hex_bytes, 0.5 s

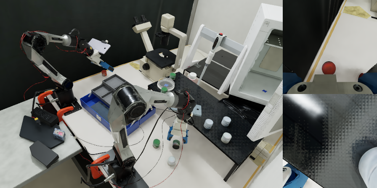R 226 800 576, 9 98 16, 97 -5 -23, 58. L -196 792 1131, 39 77 50, 82 -6 -57, 60. Camera 849, 4 67 74, 100 -7 0

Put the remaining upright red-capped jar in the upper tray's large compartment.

80080080080080080096E7F87FF801800800800931
